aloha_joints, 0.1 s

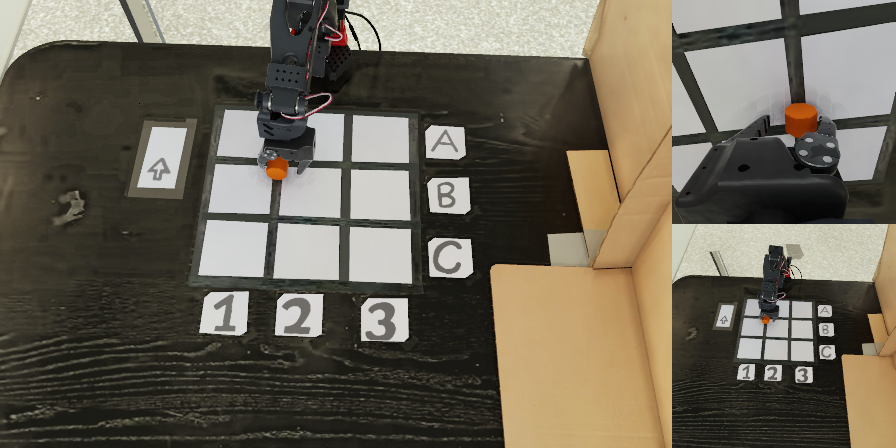R joints 4 21 7 67 -87, 203 -19 21, -9 2 -100, -6 -100 -2, 45. Camera 767 82 803, -52 -2 -85, -10 99 3
[0.068, 0.365, 0.130, 1.166, -1.513, 0.39]

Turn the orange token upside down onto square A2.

[0.073, -0.017, 0.679, 0.685, -1.512, 0.40]
